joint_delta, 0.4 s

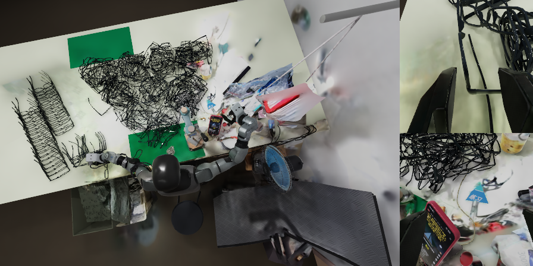R joints -39 -80 -20 23 21 49 84, 312 -336 266, 68 43 -59, 51 -86 -3, 82. L joints -49 42 72 55 14 17 28, 188 574 61, -1 91 -42, 99 -5 -13, 34. Camera 77 -130 1133, 16 -3 -99, -18 -98 0

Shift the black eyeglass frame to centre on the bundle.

L506415482250512661493501
